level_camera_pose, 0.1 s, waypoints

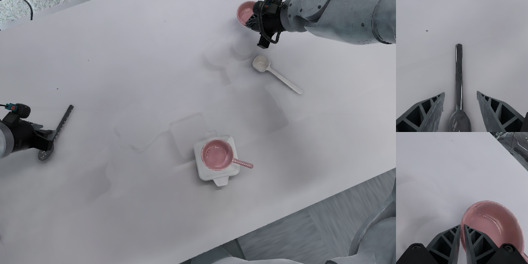R 135 749 528, -52 76 40, 28 -29 92, 3. L -380 764 227, 16 90 41, 93 0 -36, 37. Camera 821, 0 96 28, 100 0 0
R534687382448576540528471592003 L405691307516590541593500464037

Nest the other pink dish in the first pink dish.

R531685369443576531515473595000 L405691307516590541593500464038
